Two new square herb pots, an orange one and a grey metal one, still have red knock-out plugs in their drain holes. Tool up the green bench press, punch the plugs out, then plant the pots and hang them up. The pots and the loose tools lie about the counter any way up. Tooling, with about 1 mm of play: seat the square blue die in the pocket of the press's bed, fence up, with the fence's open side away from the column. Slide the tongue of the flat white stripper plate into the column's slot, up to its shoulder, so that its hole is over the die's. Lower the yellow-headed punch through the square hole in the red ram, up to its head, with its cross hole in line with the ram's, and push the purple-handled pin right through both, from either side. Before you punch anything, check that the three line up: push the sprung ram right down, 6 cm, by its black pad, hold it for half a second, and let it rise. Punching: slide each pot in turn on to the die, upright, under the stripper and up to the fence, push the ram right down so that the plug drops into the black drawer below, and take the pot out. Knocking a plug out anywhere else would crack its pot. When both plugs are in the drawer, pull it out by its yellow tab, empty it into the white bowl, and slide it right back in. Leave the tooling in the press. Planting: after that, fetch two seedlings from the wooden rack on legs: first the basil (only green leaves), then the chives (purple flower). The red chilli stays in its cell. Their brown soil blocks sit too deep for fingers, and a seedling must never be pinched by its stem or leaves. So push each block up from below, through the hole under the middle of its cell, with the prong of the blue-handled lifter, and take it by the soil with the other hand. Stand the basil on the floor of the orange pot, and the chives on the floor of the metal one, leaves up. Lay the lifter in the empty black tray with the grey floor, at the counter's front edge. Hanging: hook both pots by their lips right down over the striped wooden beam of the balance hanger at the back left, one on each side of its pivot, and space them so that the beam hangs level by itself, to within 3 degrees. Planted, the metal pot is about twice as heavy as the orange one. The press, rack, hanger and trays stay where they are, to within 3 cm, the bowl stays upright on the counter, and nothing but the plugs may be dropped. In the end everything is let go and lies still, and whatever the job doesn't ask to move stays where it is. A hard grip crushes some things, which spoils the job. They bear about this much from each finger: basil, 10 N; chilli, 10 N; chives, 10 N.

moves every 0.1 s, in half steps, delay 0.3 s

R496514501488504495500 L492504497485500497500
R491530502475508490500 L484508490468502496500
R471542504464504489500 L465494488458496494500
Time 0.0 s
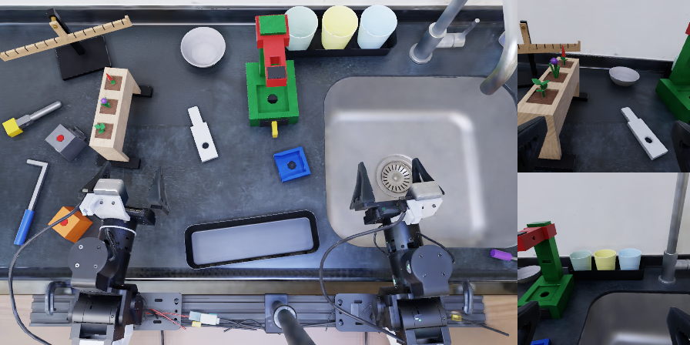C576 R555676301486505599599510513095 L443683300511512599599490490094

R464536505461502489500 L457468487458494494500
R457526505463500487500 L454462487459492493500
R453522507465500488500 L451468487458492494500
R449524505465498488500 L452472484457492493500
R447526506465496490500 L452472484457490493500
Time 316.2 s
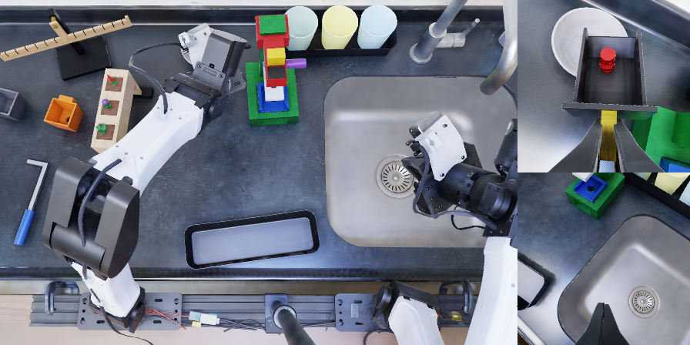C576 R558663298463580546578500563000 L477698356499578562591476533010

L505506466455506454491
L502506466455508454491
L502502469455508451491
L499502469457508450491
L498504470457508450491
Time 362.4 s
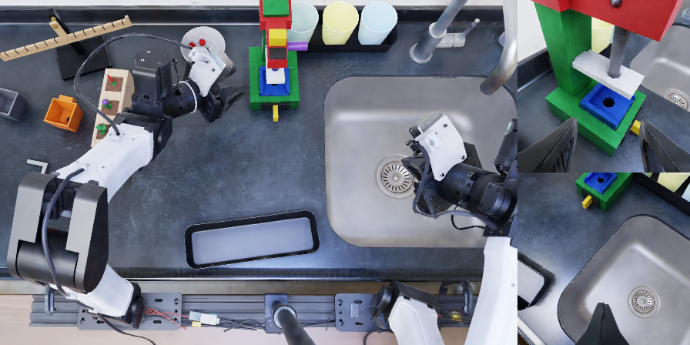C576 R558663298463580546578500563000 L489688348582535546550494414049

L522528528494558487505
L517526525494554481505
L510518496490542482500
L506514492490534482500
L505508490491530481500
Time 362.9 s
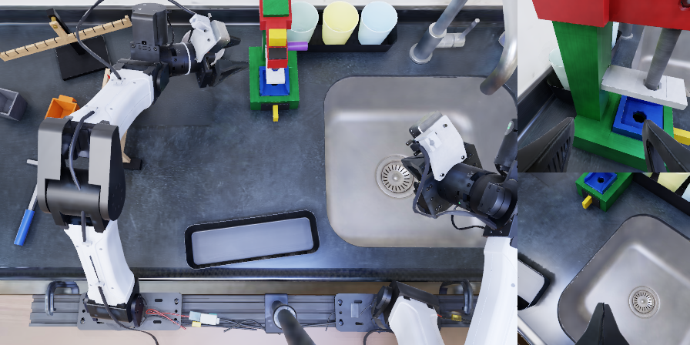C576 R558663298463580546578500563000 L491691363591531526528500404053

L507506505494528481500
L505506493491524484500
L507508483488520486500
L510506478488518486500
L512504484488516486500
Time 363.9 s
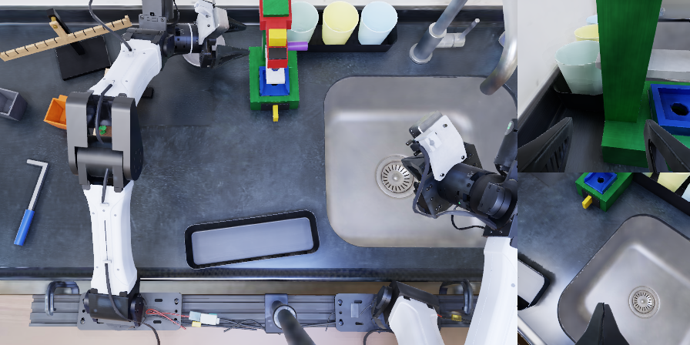C576 R558663298463580546578500563000 L492698373596525514513505401054

L517502480488512489500
L517500477488512489500
L517494474488514489500
L516496473488514489500
L518496471486514491500
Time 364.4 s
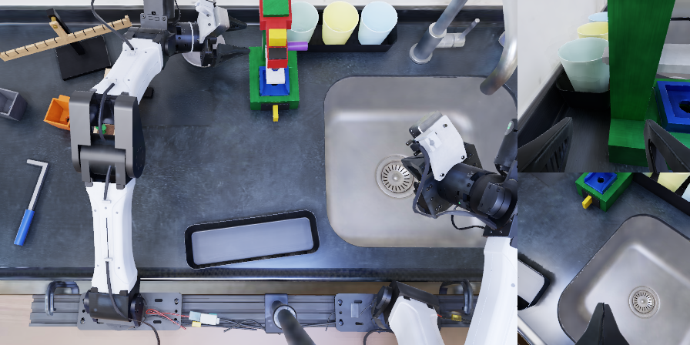C576 R558663298463580546578500563000 L493700375596525514513506401054

L516496473486514491500
L516496473486512491500
L512498474488510492500
L507500478489508494500
L503502485492504497500
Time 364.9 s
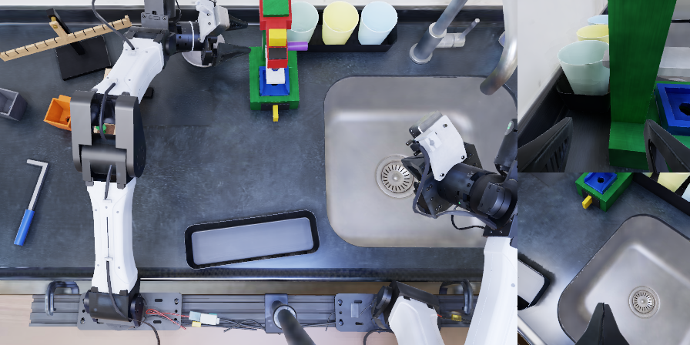C576 R558663298463580546578500563000 L494699374597523512511505401054

L498504491493502498500
L497506497
L499506498
L498504501
L498504501
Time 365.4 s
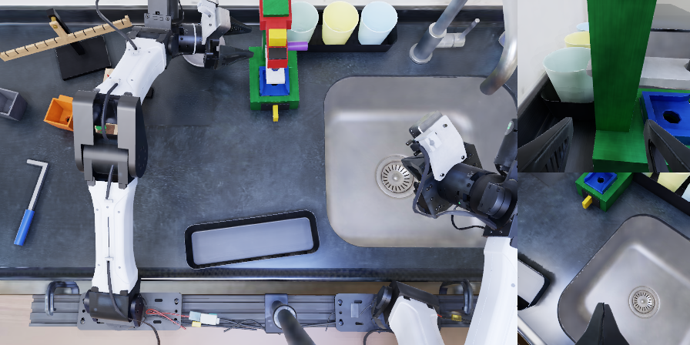C576 R558663298463580546578500563000 L495698372598520507507500400054

L498504501
L498504501
L498504501
L498504501
L498504501
L498504501
L498504501
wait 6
L507508505503498503500
L514514507
L524518506
L533518501500498503500
L540508500
L538498504503500503500
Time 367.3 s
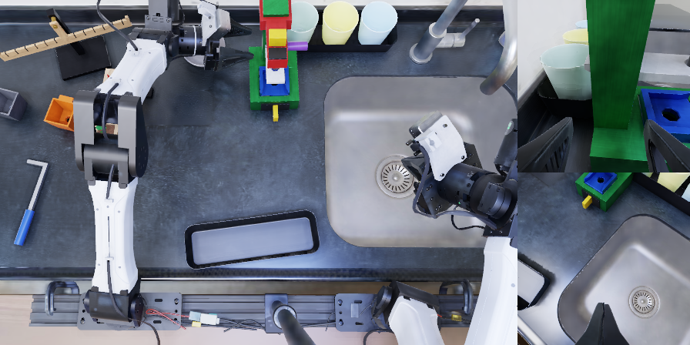C576 R558663298463580546578500563000 L495700372598520507507500400054

L528490508
L522488510
L519486513506498500500
L522484513507498499500
L526484512507500499500
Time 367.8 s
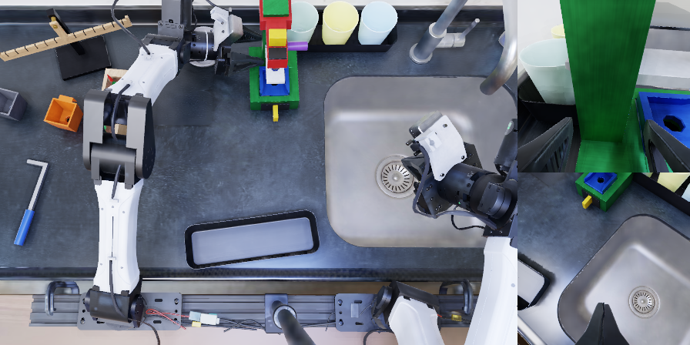C576 R558663298463580546578500563000 L501703370598521505506497400054

L528486510506500500500
L522490510
L516486512507498502500
L510482515508498501500
L510482515508498501500
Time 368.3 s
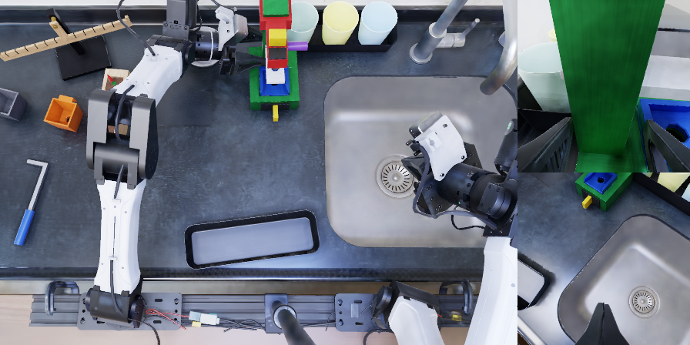C576 R558663298463580546578500563000 L503703370598521505505497400054

L510482515508498501500
L509482513508498501500
L509484511508498501500
L507486508506498500460
L502490506503498500460
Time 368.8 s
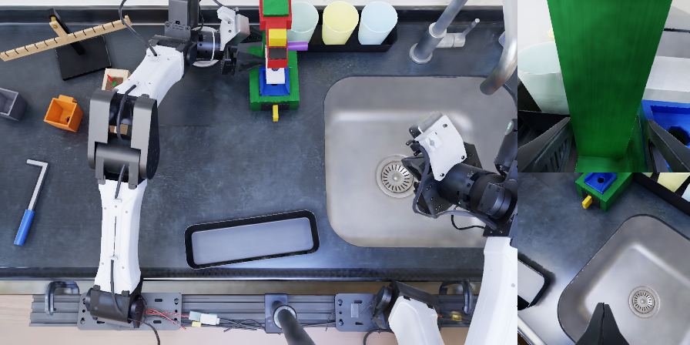C576 R558663298463580546578500563000 L504703371598521505506497400055

L500492503503500500464
L500490503502500499465
L500490503502500499465
L500490503502500499465
L500490503
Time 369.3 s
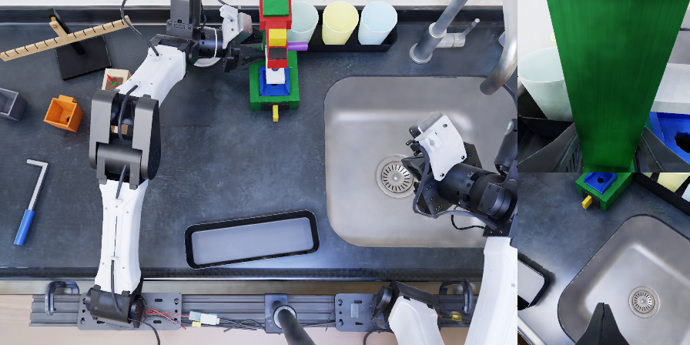C576 R558663298463580546578500563000 L505702371598521506506500400036

L500490503
L500490503
L500492503
L500490503
L500492503
L500492503
L500492503
L500492503
L500492503
L500492503
L501492502
L501492502
L500466503510498499490
L500438503517496498490
L499440496517496498490
L499444490517496498490
L497450484516496500490
L497456479513496499490
L498464473511498501490
L498472467508500501490
L498480462506502500490
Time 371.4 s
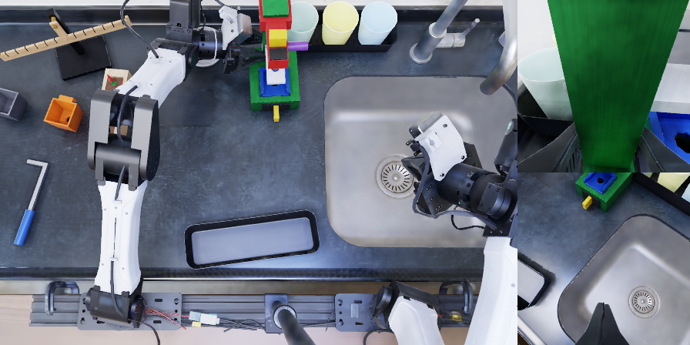C576 R558663298463580546578500563000 L505702371598521508508500400036

L499484459506504500490
L500486457506506500490
L502490456503508500490
L502494453503510500490
L502498448502510499490
